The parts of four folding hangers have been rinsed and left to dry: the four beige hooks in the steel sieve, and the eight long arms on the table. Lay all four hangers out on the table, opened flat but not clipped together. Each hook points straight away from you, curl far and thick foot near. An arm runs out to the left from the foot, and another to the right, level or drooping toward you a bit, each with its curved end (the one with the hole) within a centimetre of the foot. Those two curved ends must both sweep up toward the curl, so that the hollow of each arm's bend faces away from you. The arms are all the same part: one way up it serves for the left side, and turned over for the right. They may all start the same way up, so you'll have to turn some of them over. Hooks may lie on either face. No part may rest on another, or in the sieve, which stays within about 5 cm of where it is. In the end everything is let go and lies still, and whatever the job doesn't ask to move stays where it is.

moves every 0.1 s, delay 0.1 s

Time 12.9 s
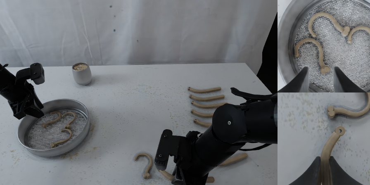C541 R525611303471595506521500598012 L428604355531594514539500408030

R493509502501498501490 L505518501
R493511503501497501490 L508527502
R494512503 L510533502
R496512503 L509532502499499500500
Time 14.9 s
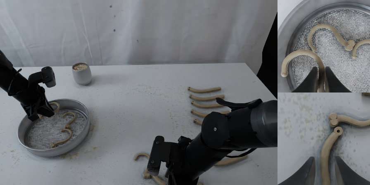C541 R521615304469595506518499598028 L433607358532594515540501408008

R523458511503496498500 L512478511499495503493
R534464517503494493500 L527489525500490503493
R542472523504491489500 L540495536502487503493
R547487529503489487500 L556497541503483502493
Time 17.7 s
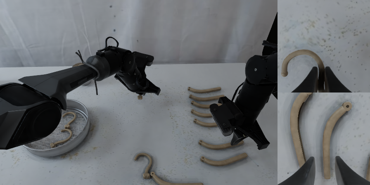C541 R568610331499600500475500597028 L508608384529585545584500446008

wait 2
R500501501 L500501501499500499493
L500502501499499498493
R500508500499500499500 L499507502498497497493
R501513500 L499513502496496495493
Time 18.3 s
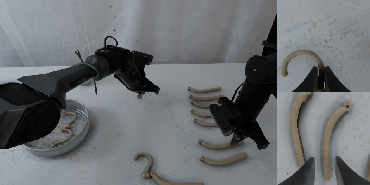C541 R568610332500600500475500597028 L507608385529584546585500447008

R500519499 L500516501496496495493
R499522499 L500519500496497496493
R498521500 L501522498497498498493
R498519501 L502524497497499499493
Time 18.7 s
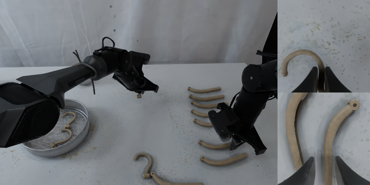C541 R569616331500600499475501597028 L507609386531583546587496450008

R498512500500501500500 L502522497
R498507500 L502519497
R497503500 L502515496497500500515
R497502500 L502513496498500500515
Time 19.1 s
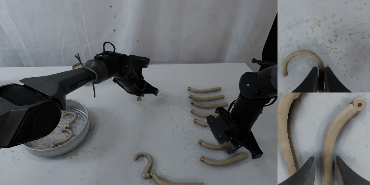C541 R569620331500600500475500597028 L507612386531584546587495451009

R498501500499501500471 L502512496498500500511
R498500499499501500471 L501512497
R498499499499501500484 L501505497
R498499499500500500489 L500499497499500499500
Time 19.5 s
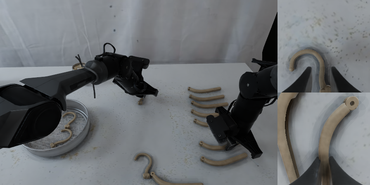C541 R569620332500600500475500597011 L507613386530584545587495451021

R497493500500501500489 L498490494499499498500
R497487501500501500489 L495482491498498498500
R493473502500504502490 L490469487495494494500
R488461504501508504490 L484462483491490490500
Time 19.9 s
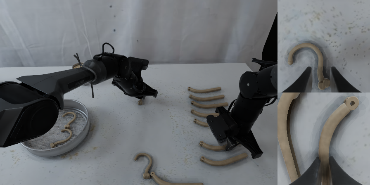C541 R569619332500600500476500597011 L506612384531585544588493452021

R474457506501518511490 L480456478484485484511
R462458506501528516490 L478454475480481479511
R446460509498540524490 L480449471476480474505
R435461512495549530490 L483445468474479471500
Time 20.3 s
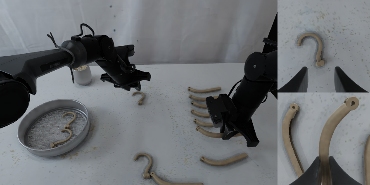C541 R562608334490600502496498600011 L499598378539584537591471471032

R429455516491553536490 L488442465473481468500
R426450517487555539490 L491441463473483467500
R427440518483552541490 L493439462475485466500
R429434519480550543490 L495437461476486465500
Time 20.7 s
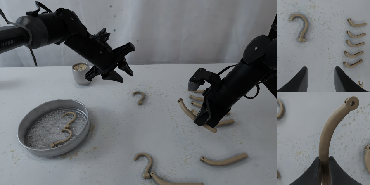C541 R541596339459591507551517585011 L494579368560576527578437505032

R433424517476545545490 L495434464478487463500
R436416515473541548490 L495433466480488461500
R441407512470535550490 L494433472483489461500
R445401509468530551490 L494434477486489461500
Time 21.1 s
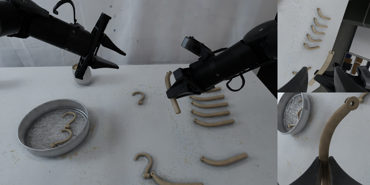C541 R521576345427567517567563540011 L492559359581552526543416534032

R451402506468522549490 L497443484489491466500
R456405503470517547490 L499451489492492470500
R461422502476510537490 L504466494495495479500
R465437500482505529490 L508477496497497485500
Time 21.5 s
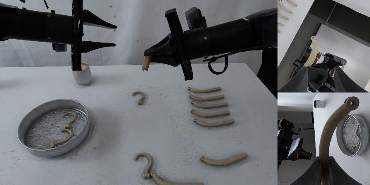C541 R507549349408532524532595495011 L490542355591525533506412548032

R471458500490502519490 L509487498499499492500
R476476502495501511490 L510493499500500496500
R483488502498500506490 L509495498
R489492502499500503490 L507496498
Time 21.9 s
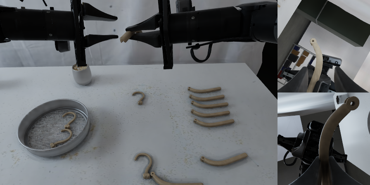C541 R498538349405518524514597482011 L492539356592518536497413550032

R494491501 L505496498
R496490500 L504496498
R496490499 L504496498
R496491498 L504496498
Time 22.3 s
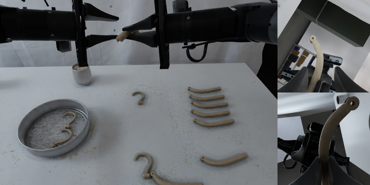C541 R496539350405518524513597481011 L492539356592518536497413550032

R496491498 L504496498
R497493499 L503497499
R498494499 L502498499
R499497499
